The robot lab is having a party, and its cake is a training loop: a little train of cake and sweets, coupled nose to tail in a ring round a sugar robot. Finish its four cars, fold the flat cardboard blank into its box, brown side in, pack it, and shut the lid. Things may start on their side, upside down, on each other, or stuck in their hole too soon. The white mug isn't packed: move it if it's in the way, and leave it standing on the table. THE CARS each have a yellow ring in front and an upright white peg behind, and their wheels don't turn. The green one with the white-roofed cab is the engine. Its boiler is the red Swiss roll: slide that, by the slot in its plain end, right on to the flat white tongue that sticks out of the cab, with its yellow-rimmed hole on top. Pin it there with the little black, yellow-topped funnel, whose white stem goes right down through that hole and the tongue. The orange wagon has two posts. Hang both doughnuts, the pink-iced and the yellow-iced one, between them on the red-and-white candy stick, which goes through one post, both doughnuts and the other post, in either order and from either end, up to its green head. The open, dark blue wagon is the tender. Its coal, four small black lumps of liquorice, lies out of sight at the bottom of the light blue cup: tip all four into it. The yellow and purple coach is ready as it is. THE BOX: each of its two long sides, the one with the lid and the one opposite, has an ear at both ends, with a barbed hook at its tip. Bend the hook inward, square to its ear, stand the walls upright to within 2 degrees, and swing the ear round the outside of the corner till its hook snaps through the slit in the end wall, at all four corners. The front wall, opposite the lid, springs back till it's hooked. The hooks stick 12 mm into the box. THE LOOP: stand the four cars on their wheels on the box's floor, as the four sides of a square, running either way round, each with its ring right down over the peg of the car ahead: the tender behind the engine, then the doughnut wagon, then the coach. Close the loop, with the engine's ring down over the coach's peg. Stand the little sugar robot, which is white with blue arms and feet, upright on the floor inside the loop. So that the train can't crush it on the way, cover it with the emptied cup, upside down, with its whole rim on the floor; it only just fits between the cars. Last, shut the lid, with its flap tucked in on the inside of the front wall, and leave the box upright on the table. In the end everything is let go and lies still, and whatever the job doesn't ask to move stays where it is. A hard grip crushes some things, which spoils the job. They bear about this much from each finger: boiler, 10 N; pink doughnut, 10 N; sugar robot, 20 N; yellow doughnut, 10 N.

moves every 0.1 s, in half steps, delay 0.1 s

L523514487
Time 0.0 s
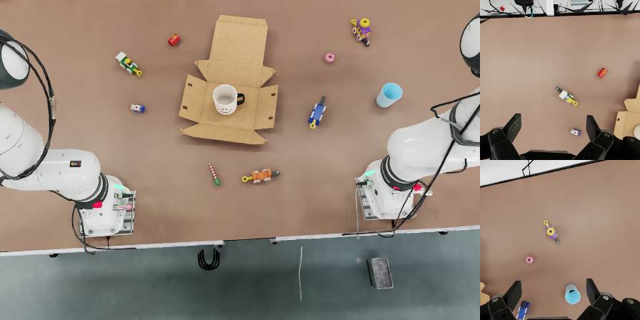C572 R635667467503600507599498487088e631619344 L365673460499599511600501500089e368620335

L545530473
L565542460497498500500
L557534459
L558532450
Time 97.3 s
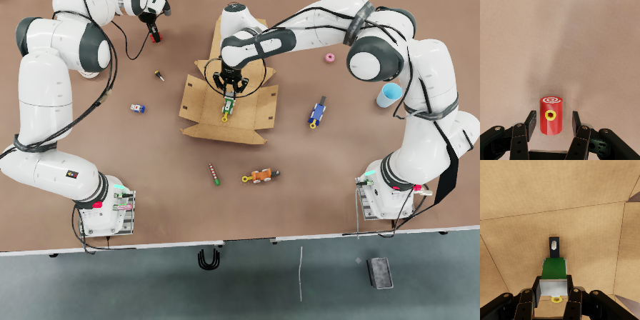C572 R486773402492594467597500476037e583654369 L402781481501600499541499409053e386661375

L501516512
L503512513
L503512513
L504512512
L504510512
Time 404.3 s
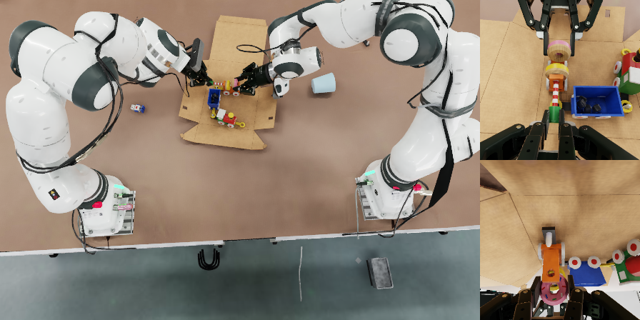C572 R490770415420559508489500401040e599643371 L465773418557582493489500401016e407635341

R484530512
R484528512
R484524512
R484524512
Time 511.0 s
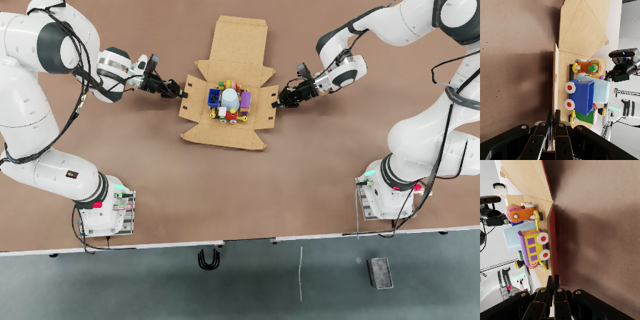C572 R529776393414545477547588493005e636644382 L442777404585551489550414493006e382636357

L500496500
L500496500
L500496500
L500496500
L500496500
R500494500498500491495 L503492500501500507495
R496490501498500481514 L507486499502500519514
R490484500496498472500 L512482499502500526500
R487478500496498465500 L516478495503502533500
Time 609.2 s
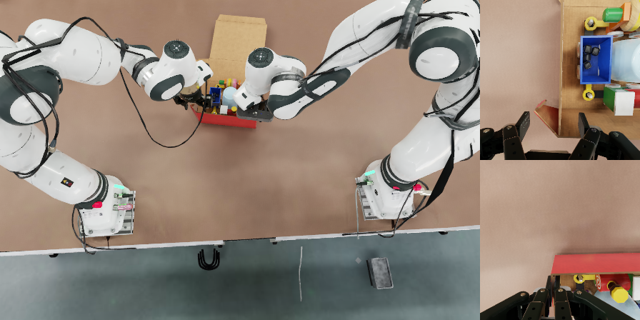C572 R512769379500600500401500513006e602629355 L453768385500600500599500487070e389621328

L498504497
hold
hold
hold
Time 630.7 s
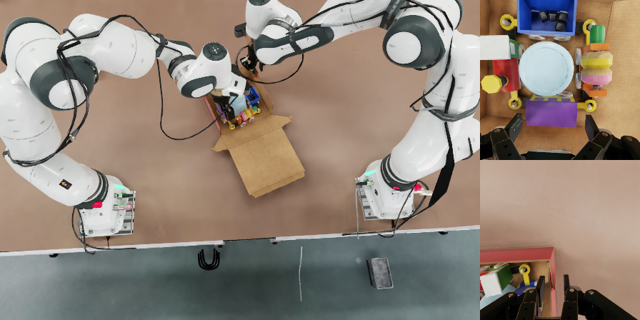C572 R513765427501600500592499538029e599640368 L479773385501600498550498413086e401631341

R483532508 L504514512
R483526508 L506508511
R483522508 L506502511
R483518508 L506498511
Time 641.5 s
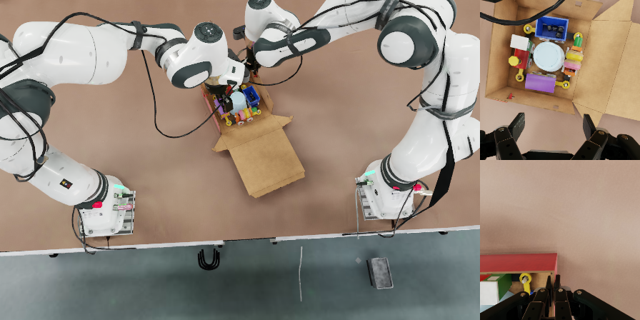C572 R511769428500600500592500540006e598642370 L478744379500600500556500417081e389619321

L531428443521508504460
L539436427529510505460
L537458421536510507474
L533484419537510509480
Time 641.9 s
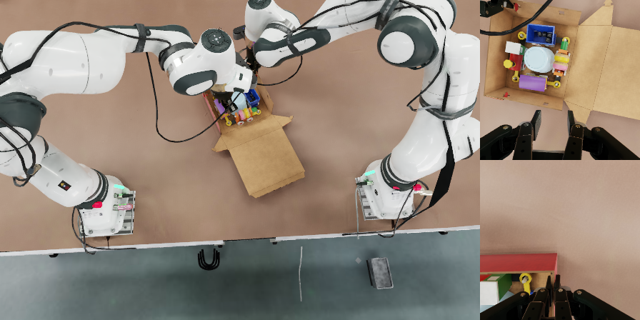C572 R511769428500600500592500540006e598642370 L483737372500600506554505416040e388618317

L528500422537510509494
L529508427536512507500
L518504455526510505500
L523508454526510505500
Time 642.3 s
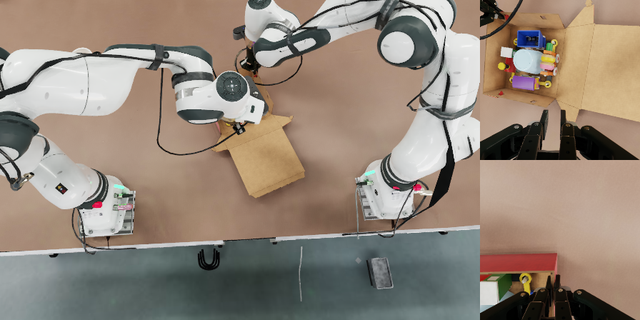C572 R511769428500600500592500540006e598642370 L489736356496597524548523416020e389617311

L528512455529510505500
L537516441533510507500
L535516450524508504500
L544518446524508504500
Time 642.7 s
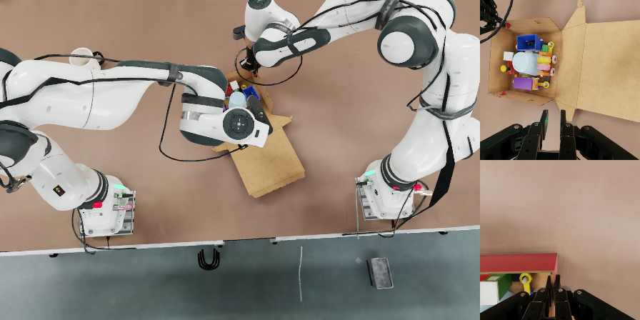C572 R511769428500600500592500540006e598642370 L492737348494593538544536418020e391618309

L551518448525510503500
L559520439529510505500
L552518450522508503500
L557520446522510503500
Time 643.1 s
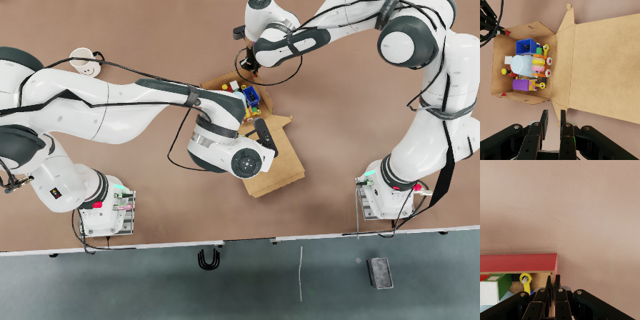C572 R511769428500600500592500540006e598642370 L495739338493587549540548421020e396620310

L558522445525510503500
L563524438528510504500
L555520447521508501500
L559526442521510501500
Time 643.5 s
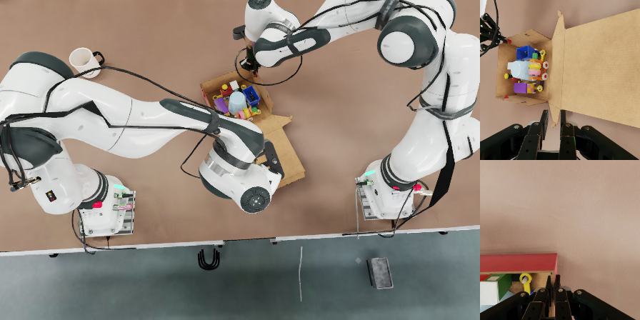C572 R511769428500600500592500540006e598642370 L500742329493580560535558426020e405623311

L561528442524510502500
L565528434528510504500
L558524447521508501500
L560532443521508501500
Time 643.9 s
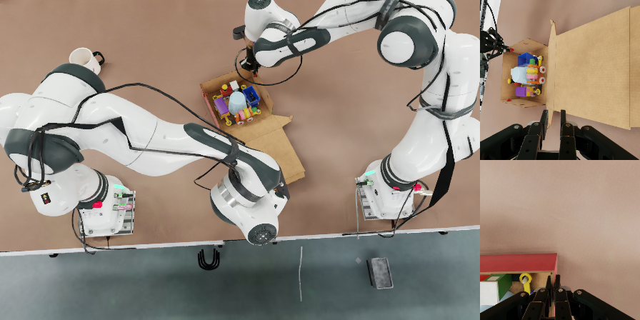C572 R511769428500600500592500540006e598642370 L504745320493572569530567432020e415629309

L561534445524510502500
L565536440527510502500
L556530451520508500500e574572475
L557540446520508500500e574582468
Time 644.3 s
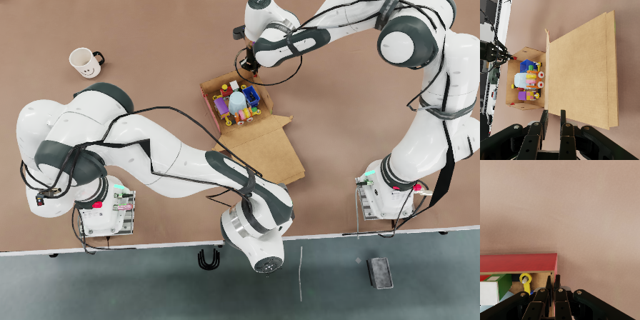C572 R511769428500600500592500540006e598642370 L509749311495564577525575439020e425637305

L558546447523508500500
L558548445523508500500
L553544451520506500500
L546548464514504499500
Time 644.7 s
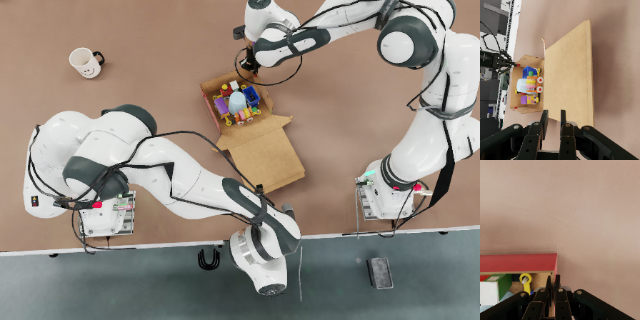C572 R511769428500600500592501540006e598642370 L514754303497555583521582447020e434647299

L540548479510502497500
L535544490506502495500
L532538495505502496500
L528532496505502496500
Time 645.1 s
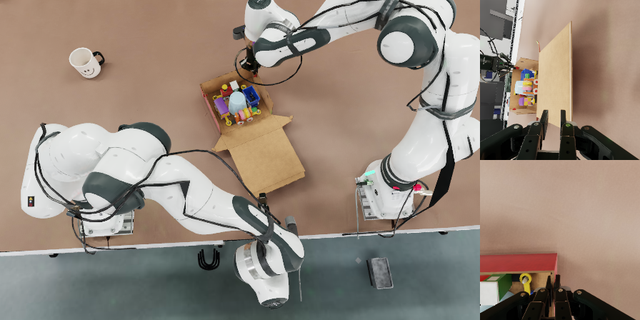C572 R511769428500600500592501540006e598642370 L516761299497551586520585451020e439655294

L526526495505502496500
L526522495505504496500
L525522493505504496500
L525522493505504496500
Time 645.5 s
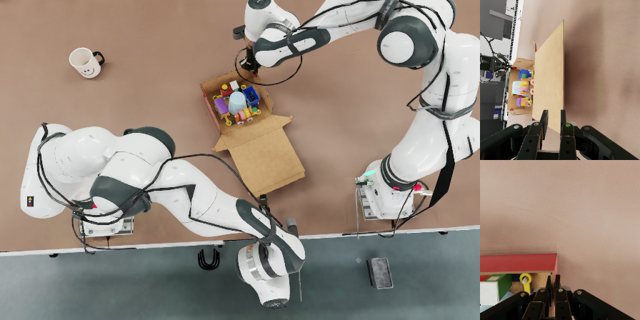C572 R511769428500600500592501540006e598642370 L517765298497550587519585451020e441659293

L524520494504504495500
L525516496504502495500
L522510498504502495500
L523506500504502495500
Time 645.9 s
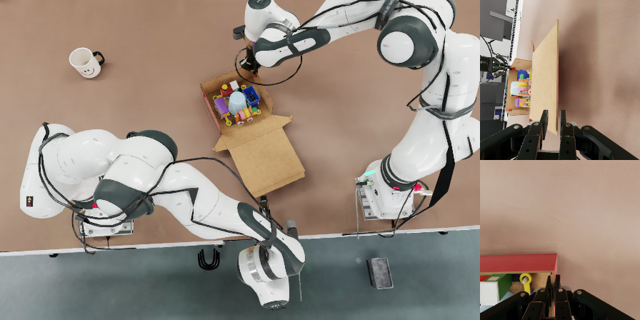C572 R511769428500600500592501540006e598642370 L517767297497549587519586452020e442661292

L523504500504504495500
L520504500502504496500
L520504500
L516506498
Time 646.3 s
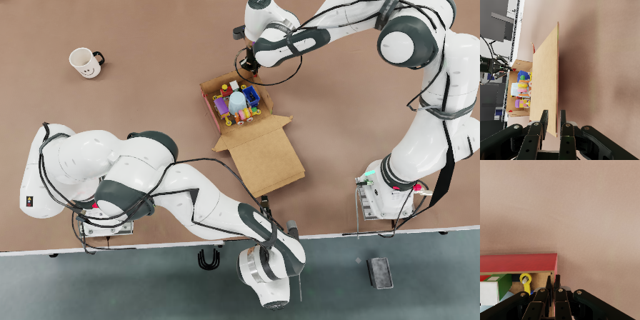C572 R511769428500600500592501540006e598642370 L518767297498549587519586453020e442662292

L510506497
L506506498
hold
hold
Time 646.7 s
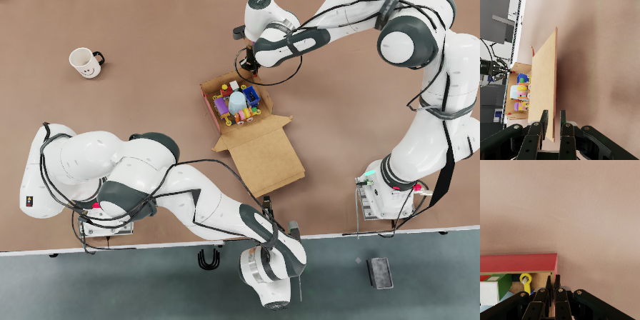C572 R511769428500600500592501540006e598642370 L520768297499548588520586453020e443663291

hold
L497496500
L497498500
hold
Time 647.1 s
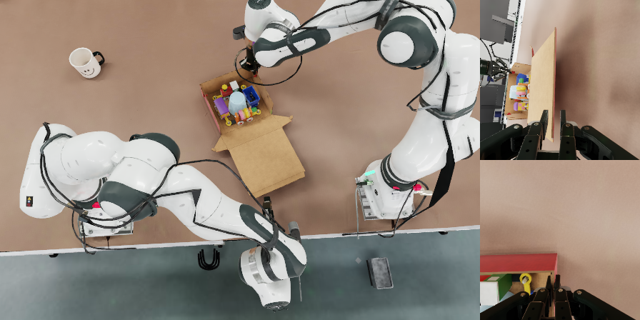C572 R511769428500600500592501540006e598642370 L520768297499548588520586453020e443663291

hold
L498498504
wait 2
L499504518
L500508530499498498500
L500510536
L500514536
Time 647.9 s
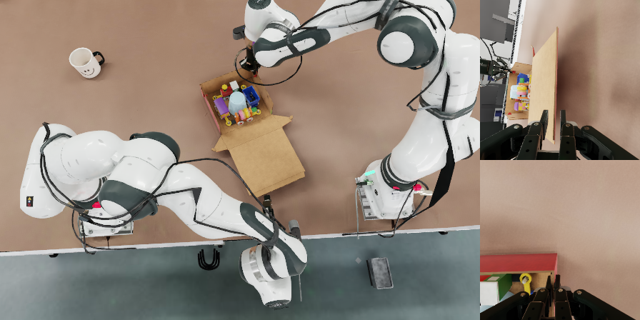C572 R511769428500600500592501540006e598642370 L520768299498548588520586453020e443663292

L498518530
L497518522
L498516514
L499514511
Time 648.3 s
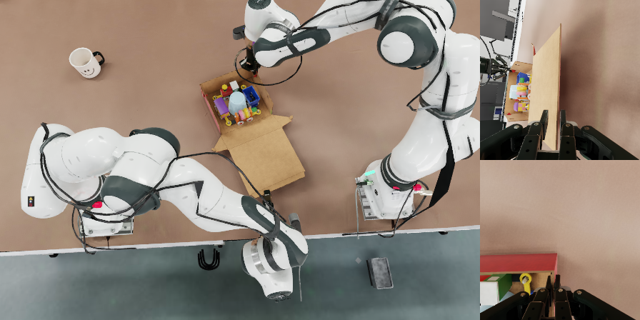C572 R511769428500600500592501540006e598642370 L520769303497548588521586453020e443663295

L500516513
L501516517
L499516518
L498514514
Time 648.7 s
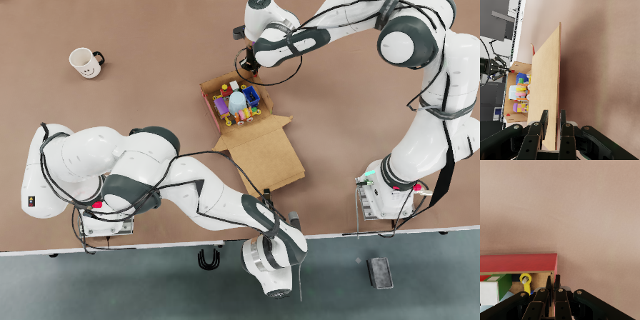C572 R511769428500600500592501540006e598642370 L520770304497548588521586453020e443663295

L499512508
L499510506
L500508503
L500506503
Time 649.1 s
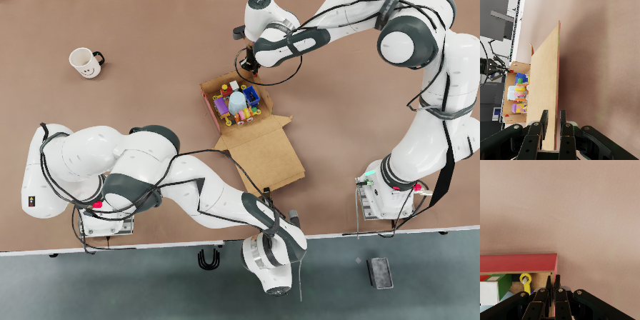C572 R511769428500600500592500540006e598642370 L520771306498549587521586453020e443663296

hold
hold
L500494500
L500492500
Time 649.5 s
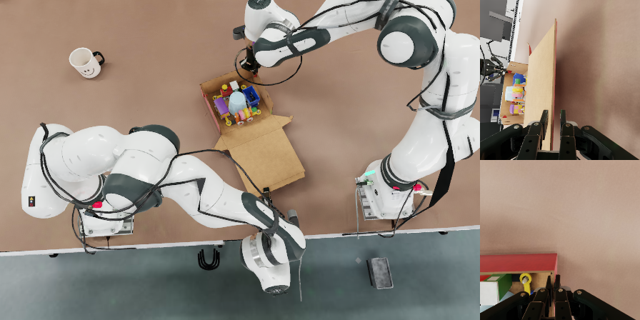C572 R511769428500600500592500540006e598642370 L520772306498549587521585452020e443663296

L500492500
L500494500
L500496500
hold
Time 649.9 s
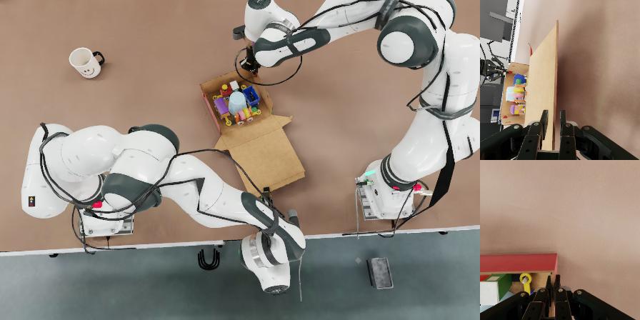C572 R511769428500600500592500540006e598642370 L520771306499549587521585452020e443663296

hold
hold
hold
L500500497498500501480
L502500499498500501480
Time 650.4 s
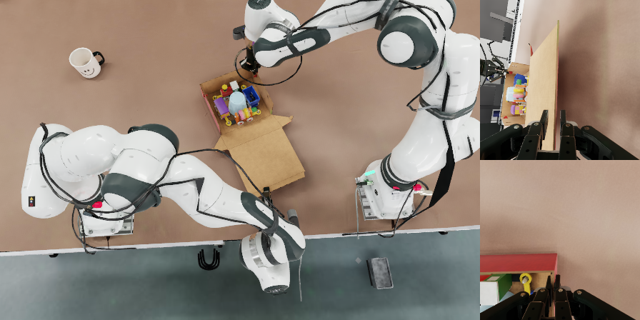C572 R511769428500600500592500540006e598642370 L520771306499549587521586453020e443663296

L500500500498500501481
hold
L498488501490500497500
L496478505482500493500
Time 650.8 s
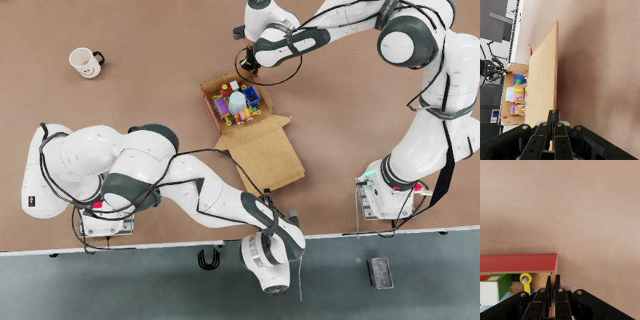C572 R511769428500600500592500540006e598642370 L521771306499549587521585452003e443662297

L496466508474500490497
L491456512469498486497
L485446514463498485497
L481442518461498485497
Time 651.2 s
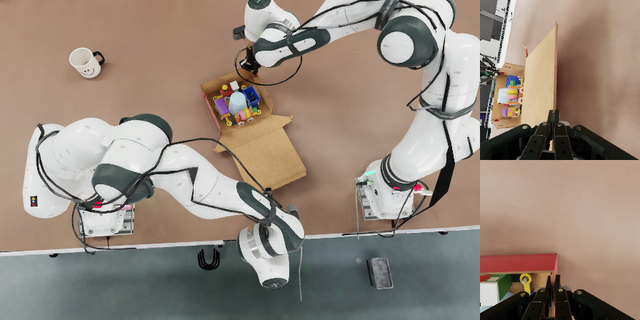C572 R511769428500600500592500540006e598642370 L522769307503558581524578443003e439655301

L477440523459498483497
L476438524457498483497
L472438526457498483497
L472436529457498483497
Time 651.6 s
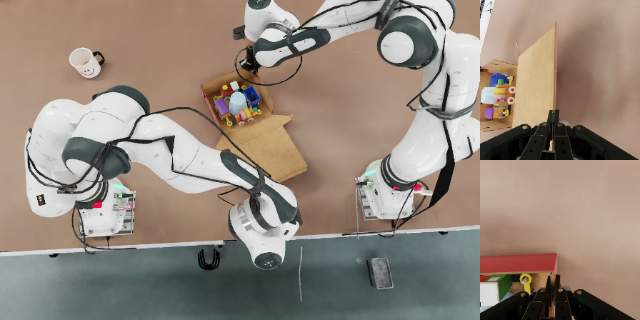C572 R511769428500600500592500540006e598642370 L521761309509574567531562428003e429642310

L470436530459498483497
L470436533461498485497
L469438535461498485497
L470440536461498485497
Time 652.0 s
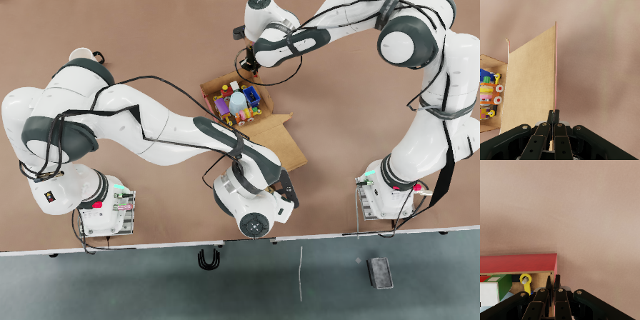C572 R511769428500600500592500540006e598642370 L520754312517586548536540416003e416630316

L468442537461498485497
L469444539461498485497
L471446540462498484497
L472446542462498484497
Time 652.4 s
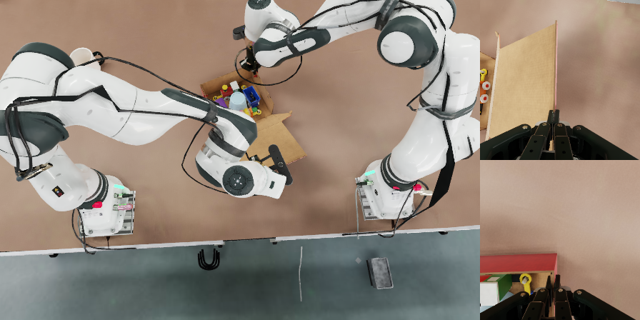C572 R511769428500600500592500540006e598642370 L518746316525593527539516409003e403623316

L473448544464498483497
L473450544467498483497
L480462536480498488497
L479466534481498489497
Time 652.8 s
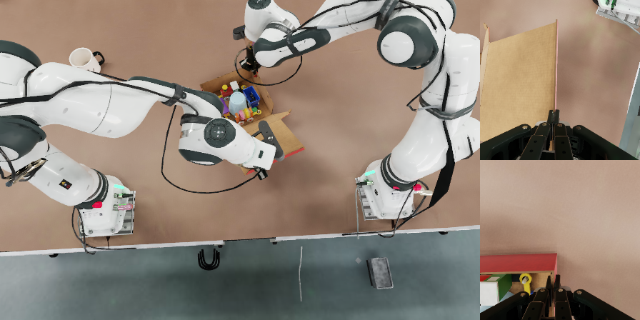C572 R511769428500600500592500540006e598642370 L515740320534594506540491409003e393619313

L484472528487498493497
L484466535479498489497
L483462541473498485497
L481458548467500483497
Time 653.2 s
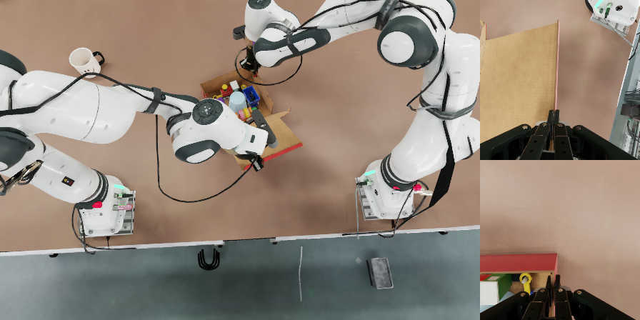C572 R511769428500600500592500540006e598642370 L513737322538592497539481410003e390617308

L478454553464500483497
L477452556462500484497
R499500496 L481454558461500482497
R499502496 L484458555458500482497
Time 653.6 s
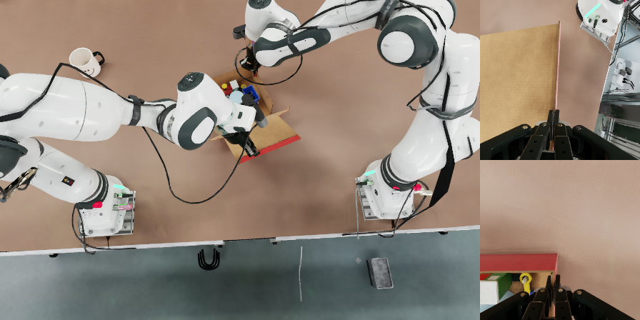C572 R511769429499600500592501540006e598642370 L510732328547586478537459417003e386616304

R499502496 L484462555457500480497
R499502496 L486466554454500480497
R499502496 L486470554454500480497
R499502496 L489472554453500478497
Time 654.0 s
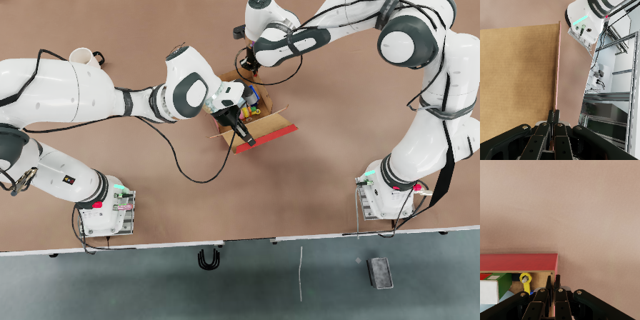C572 R511769428499600500592501540006e598642370 L506726335554575462532439427003e385616306

L492476555453500478497
L497480555452500477497
L501482557452498477497
L503484559450498475497
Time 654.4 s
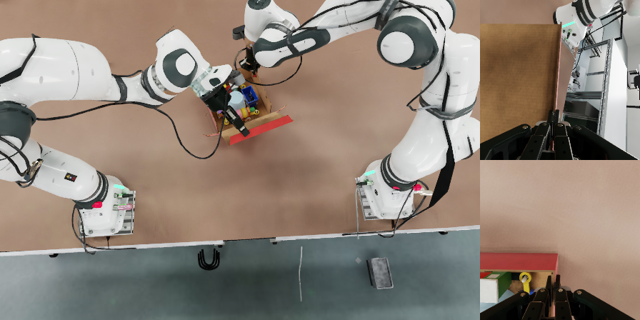C572 R511769428499600500592501540006e598642370 L502722341560560447526423442003e384617313

L502484562450498475497
L500486566450498475497
L499486567452498474497
L500488568452498474497
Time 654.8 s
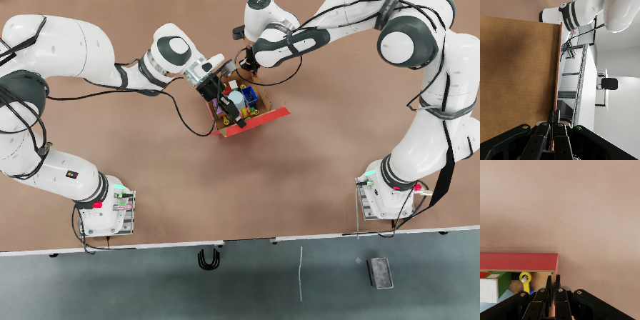C572 R511769428499600500592501540006e598642370 L499720347565541436518410461003e386619325

L498490570452498474497
L497492571452498474497
L503496559466498479497
L503498556468496479497
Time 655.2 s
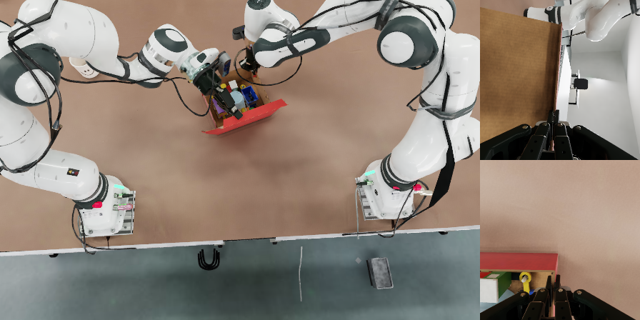C572 R511769428499600500592501540006e598642370 L497718353567520429510402482003e386624339

L503500553472496481497
L504500548478496484497
L502500549479496483497
L501502550481496485497
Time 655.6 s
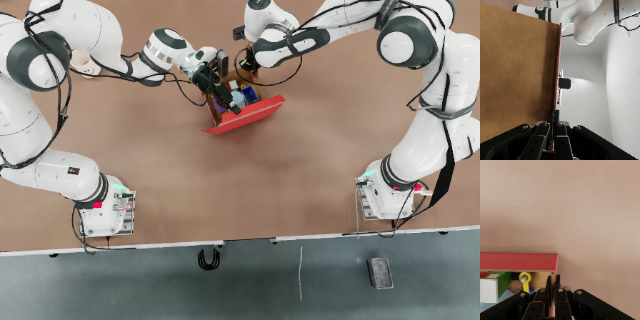C572 R511769428499600500592501540006e598643370 L496717356568506427505400496003e386629348

L502502549481496485497
L501502550481496485497
L501504550479496486497
L501504550479496486497
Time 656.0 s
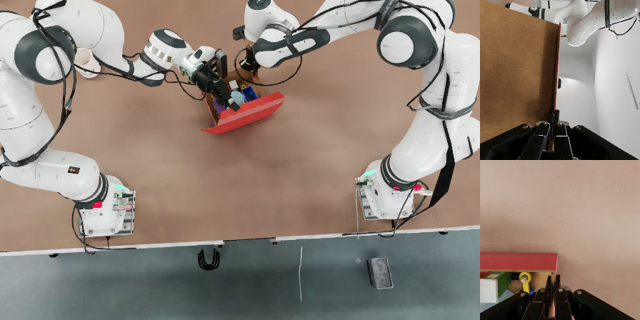C572 R511769428499600500592501540006e598643370 L495716359568498427500400504003e386633353

L503504546483496488497
L503506540490496490497
L505506536494496492497
L507506532495496494497
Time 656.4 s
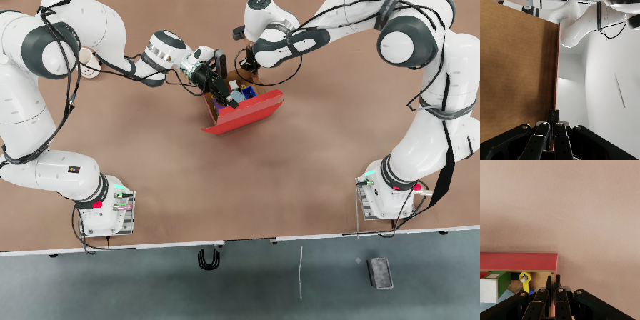C572 R511769428499600500592501540006e598643370 L494716361568490427497401510003e385636357

L507506532496496495497
L507506532496496495497
L508506529498496494497
L509508528499496496497
